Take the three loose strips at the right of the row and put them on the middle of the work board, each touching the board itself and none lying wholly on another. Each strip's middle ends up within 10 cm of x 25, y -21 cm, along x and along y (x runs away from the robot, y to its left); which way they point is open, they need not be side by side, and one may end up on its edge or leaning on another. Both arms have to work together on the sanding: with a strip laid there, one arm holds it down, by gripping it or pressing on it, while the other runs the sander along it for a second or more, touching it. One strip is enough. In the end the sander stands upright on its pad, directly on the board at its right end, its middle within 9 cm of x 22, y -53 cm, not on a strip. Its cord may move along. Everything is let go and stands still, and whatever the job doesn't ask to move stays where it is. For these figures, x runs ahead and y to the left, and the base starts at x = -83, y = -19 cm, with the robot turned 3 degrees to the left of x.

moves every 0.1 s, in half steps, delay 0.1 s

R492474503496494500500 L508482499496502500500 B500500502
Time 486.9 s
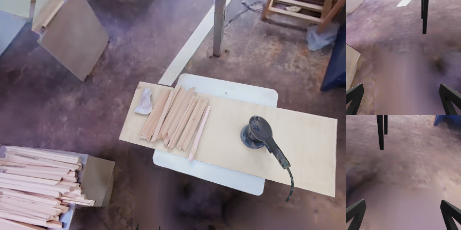C568 R576770191519552583598483488099e568747074 L433769206497551586598518493099e418748089

R486448505492486501500 L512464497494506501500
R479402514496480498500 L522432500494508499500
R484370524496476496500 L528412501492510499500
R481354530498474496500 L533392509496512498500
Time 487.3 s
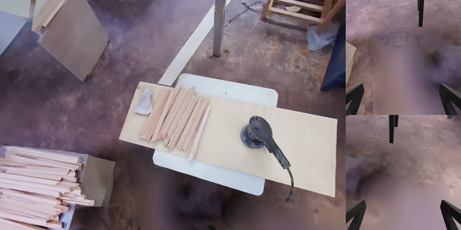C568 R570764190508562578599486501099e571746076 L436766203500561580598515488099e418747090

R481356528498474496500 L529386509498512498500
R476366520496472496500 L527390505496512500500
R478372520496474496500 L522396504494512503500
R480372520496476496500 L525396506496512500500
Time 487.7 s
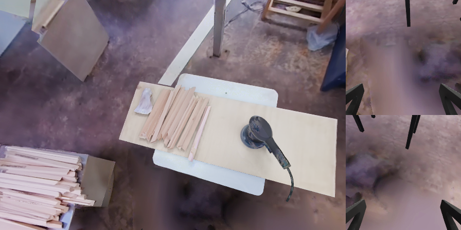C568 R564740193492569572597489522099e579740089 L443750202509568573597510479099e419746097

R478372520494474497500 L523396506494510501500
R478374518494474497500e559424587 L524400502494510501500
R480376520494476497500e588394582 L528398503496512500500
R487384515491476491500 L530402499494512499500
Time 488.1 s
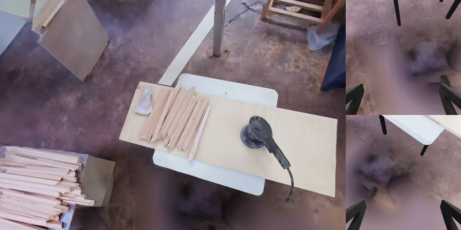C568 R555717196475574563591495542099e587728105 L449734201515575565596506471099e417741109

R490386517489476491500 L532404501492512499500e334360610
R488392517487478493500e590324560 L510406499493512513500e309314619
R492396519487480491500e565328552 L492410501496510520500
R498416516489484491500 L516424496497512508500
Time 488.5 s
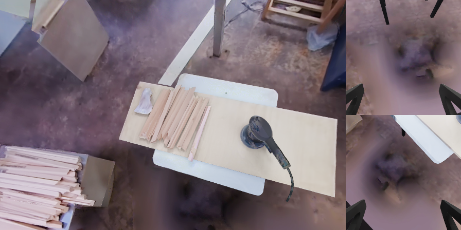C568 R549694198463579549580500560099e605700118 L455717201522580556594498466099e396719128

R500430516493488495500 L529448491496512504500e471402549
R505468510496494498500 L505474493498506504500e478440522
R517496508e512470497 L482484502503500508500
R516502504e511484493 L486494499
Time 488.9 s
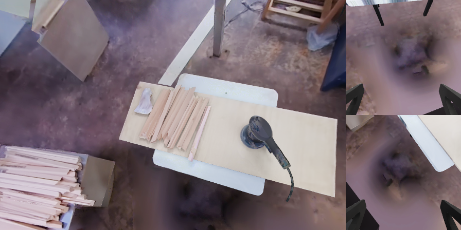C568 R545683199460581543574501568099e608682125 L460708200525582552591498459099e389702138

R516498502 L492496499
R513490505 L492496499
R513492505 L492496499
R510494503 L492496499
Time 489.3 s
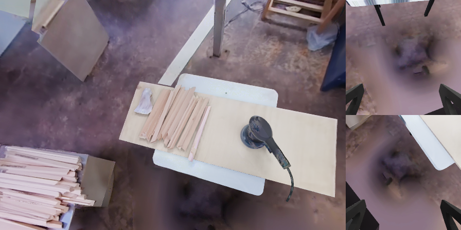C568 R546684200461582542574501567099e609681124 L460708200525582552592498460099e389701137

R508498501 L494496501
R504498500 L496496500
hold
hold
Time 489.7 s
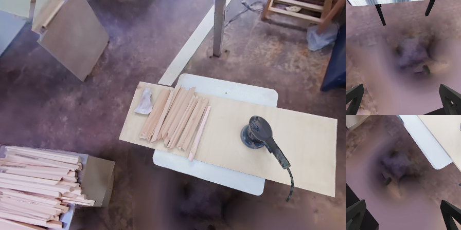C568 R547683200462582543575500567099e609681124 L459708200524582552592499460099e388701137

hold
B505499500
B510499500
B514498500
B518498500
B520498500
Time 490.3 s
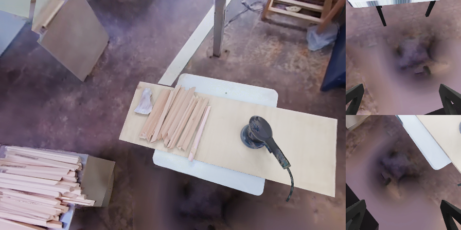C568 R548683201462582543575500566099e610681125 L459708201524582552592499460099e388701139

B521498500
B521497500
B521497500
B521497500
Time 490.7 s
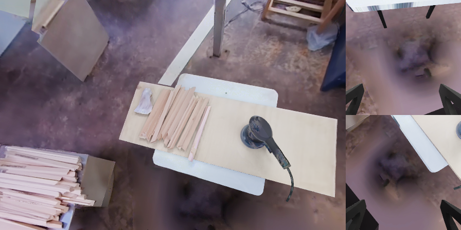C568 R549683206462582543575500566099e610681130 L460708206524582552592499460099e389701144

B520497500
B520497500
B520497500
B520497500
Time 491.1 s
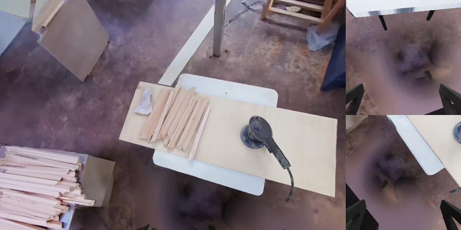C568 R550683211462582543575500566099e611681135 L461708211524582552592499460099e390701149

B521497500
B521498500
B521498500
B521498500
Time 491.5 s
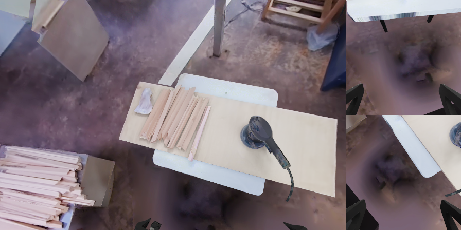C568 R551683216462582543575500566099e612681140 L462708216524582552592499460099e391701153

B520497500
B520497500
B520497500
B520497500
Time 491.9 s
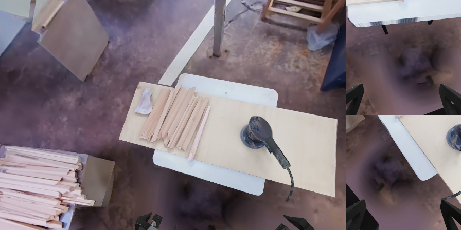C568 R552683221462582543575500566099e613681145 L462708221524582552592499460099e392701158

B521497500
B521497500
B521497500
B521497500
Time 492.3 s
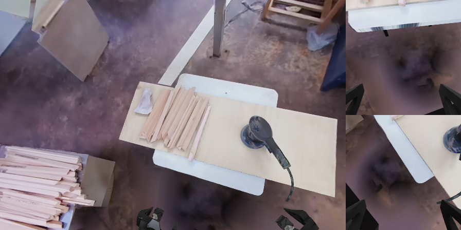C568 R552683226462582543575500566099e614681150 L463708226524582552592499460099e393701163

B520497500
B520497500
B520498500
B520498500
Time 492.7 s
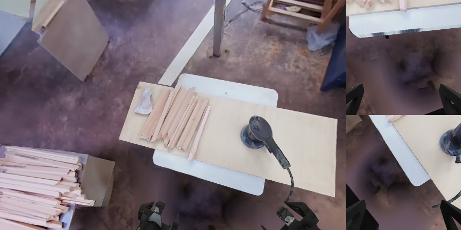C568 R553683231462582543575500566099e615681155 L464708231524582552592499460099e394701168

B521498500
B521497500
B521497500
B521497500
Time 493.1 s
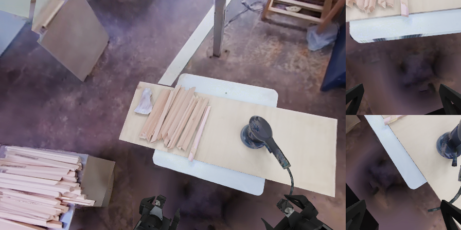C568 R554683235462582543575500566099e616681159 L465708236524582552592499460099e395701173

B520497500
B520497500
B520497500
B520497500
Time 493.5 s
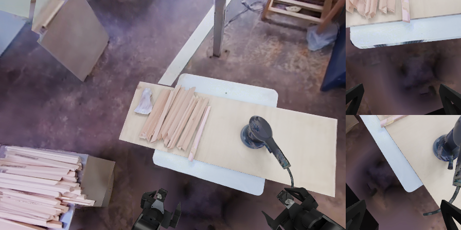C568 R555683240462582543575500566099e617681164 L466708240524582552592499460099e396701178

B521497500
B521497500
B521498500
B521498500
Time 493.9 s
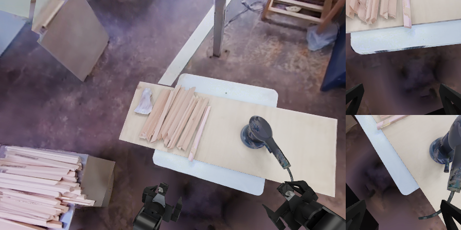C568 R556683245462582543575500566099e618681169 L467708245524582552592499460099e397701183

B520498500
B520497500
B520497500
B520497500
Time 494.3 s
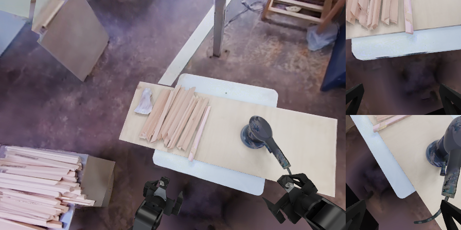C568 R557683250462582543575500566099e619681174 L468708250524582552592499460099e397701188

B521497500
B521497500
B521497500
B521497500
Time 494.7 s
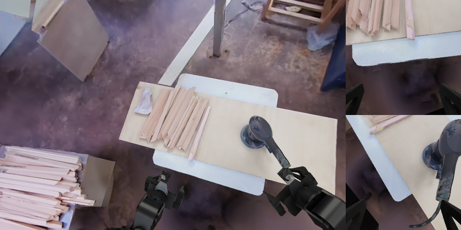C568 R558683255462582543575500566099e620681179 L469708255524582552592499460099e398701192

B520497500
B520497500
B520497500
B520498500
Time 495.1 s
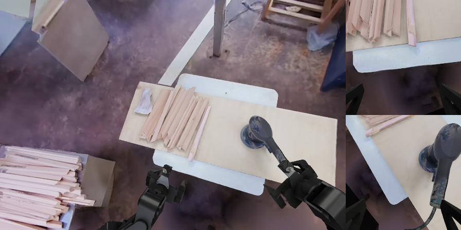C568 R559683260462582543575500566099e621681184 L470708260524582552592499460099e399701197

B520498500
B521498500
B521497500
B521497500
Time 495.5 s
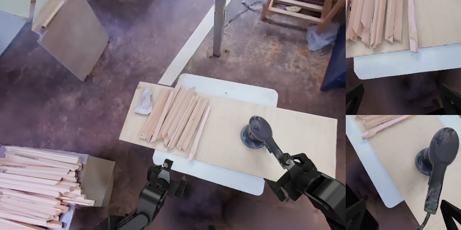C568 R560683265462582543575500566099e622681189 L471708265524582552592499460099e400701202

B521497500
B520497500
B520497500
B520497500
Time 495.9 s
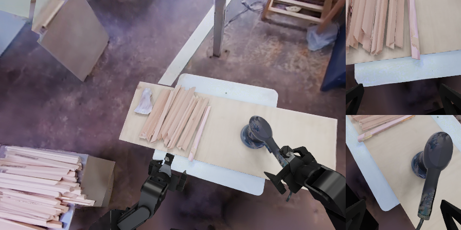C568 R561683270462582543575500566099e623681194 L472708270524582552592499460099e401701207

B520497500
B521497500
B521497500
B521498500
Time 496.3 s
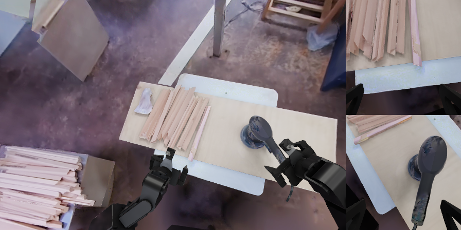C568 R562683274462582543575500566099e624681198 L473708274524582552592499460099e402701212

B521498501
B520498500
B520497500
B520497500
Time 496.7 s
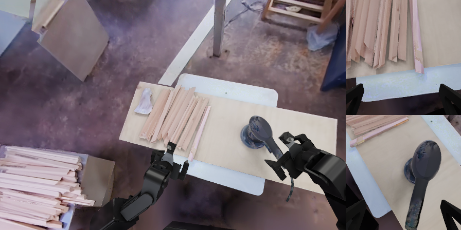C568 R563683279462582543575500566099e624681203 L474708279524582552592499460099e403701217

B520497500
B521497500
B521497500
B521497500
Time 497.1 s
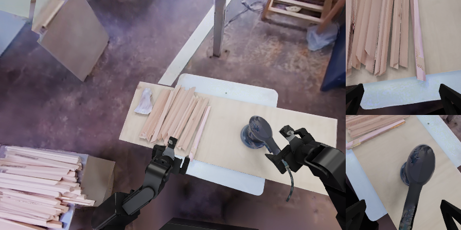C568 R564683284462582543575500566099e625681208 L475708284524582552592499460099e404701222

B521497500
B520497500
B520497500
B520497500
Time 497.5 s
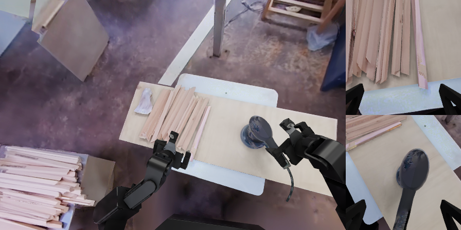C568 R565683289462582543575500566099e626681213 L476708289524582552592499460099e405701227

B520498500
B520498500
B521498500
B516498500
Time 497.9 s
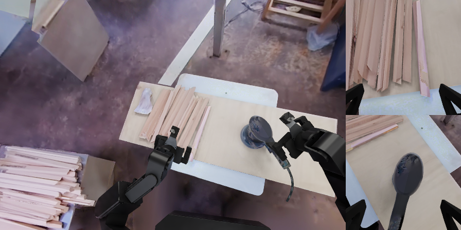C568 R565683294462582543575500566099e627681218 L476708294524582552592499460099e406701231

B511498500
B506498500
hold
hold
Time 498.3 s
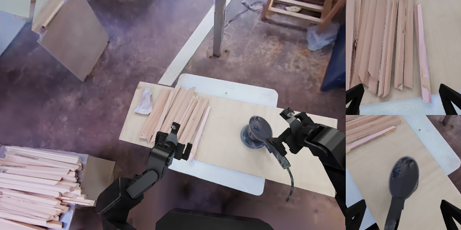C568 R566683297462582543575500566099e628681221 L477708297524582552592499460099e407701234

hold
R496506504498504498500 L518508516496502502500
R495512507494508497500 L535516535492502503500
R489518507493510495500e501470508 L547520552490500503495
R479520510493510495500e499462512 L563524552488502503495e552462559
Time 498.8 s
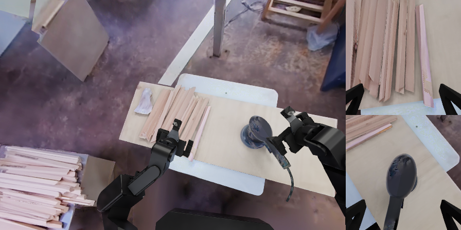C568 R566685298465583543578501562099e628680221 L479709301522584550592500460098e409699237

R488520505493508493500 L556524545488502503500e541450552
R492522505493510495500 L541520550491500509500
R489524507491510495500e495472513 L549526552488500505500
R480524506491506495500e495462515 L558530545488502503500
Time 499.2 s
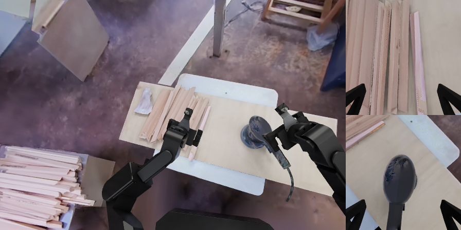C568 R565688300471586541584502555099e627675224 L488712310519587545591501459094e417692247

R489518507493508491500 L545540532490502501495e543472532
R493518509495510494500 L529548525492500501495e524472522
R487520507494506497500 L508548521495498507500
R486518505494504497500e493464511 L511542515494498503500
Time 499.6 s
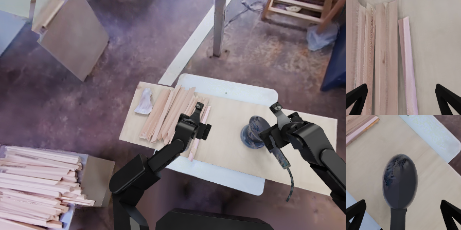C568 R563692301477589540587501550099e626670226 L495720317519590540590500457089e425688252

R493514507496506498500e499452508 L520536502
R504506504497504494500 L520536496e511496505
R510506503498504496500 L512534495e502490504
R508510501496506498500e502470498 L500530498
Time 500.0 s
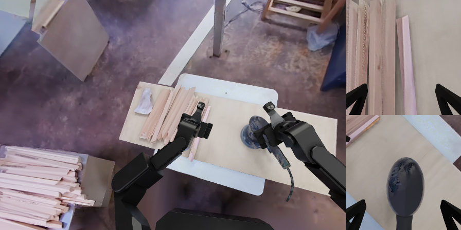C568 R560693302478590538588501548099e624664228 L498726317519590538590499457089e427688253

R506508503498506498500e502462500 L500510504
R515502505499504494500 L502512502
R512506503 L500518500
R510508501 L500522498e500494502
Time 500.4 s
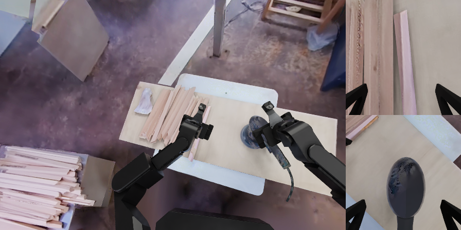C568 R559694302480590537588500547099e624660229 L498728318519590539590500457089e427688253

R510508501e502476498 L500518498e500492502
R508506501e502476498 L496510500
R516500502500504496500 L495496507
R512502503 L495498507
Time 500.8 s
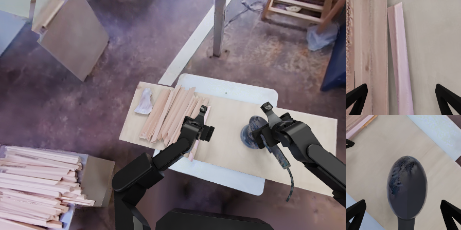C568 R559695302480591536588501547099e624657229 L499731316519591537590499456089e428688254

R512502501 L496500504
R508504501 L496500504
R504502500
hold
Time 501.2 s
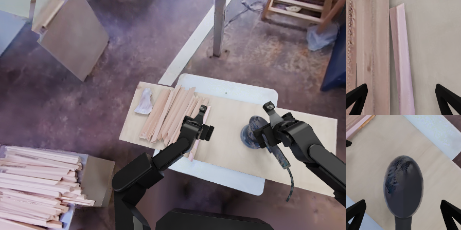C568 R560695302481591537589500546099e624657228 L499731317519591537590499456089e428687254

hold
hold
L500506500500500500476
L500512500500500500476
L500524498500500500488
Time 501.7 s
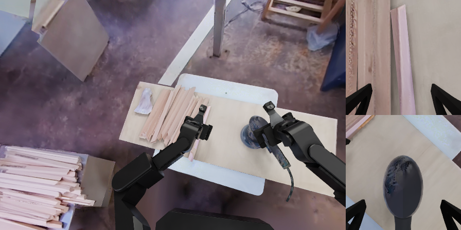C568 R561695302481591537589500545099e624657228 L499731318519591538590499457070e428688254

L500536496
L501540492
L501544488
L505530487
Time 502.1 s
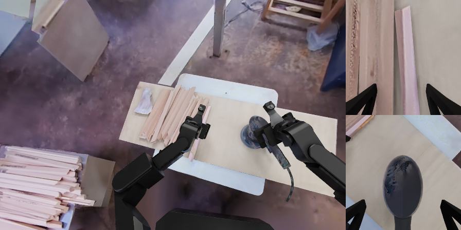C568 R561695302481591537589500545099e624657228 L498733319519590540590500457064e428688253

L507526487
L514526483
L520526478
L526526475494502501500
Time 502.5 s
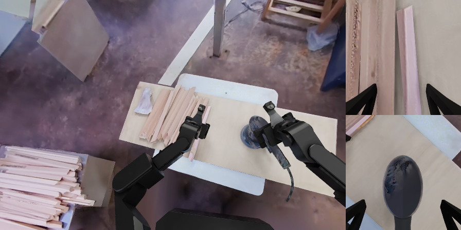C568 R561695302481591537589500545099e624657228 L498733320518589541591500458064e428689253

L537526470494504501500e521506506
L545526466494506501500e525506508
L551524463494508501500
L555524461494508501500
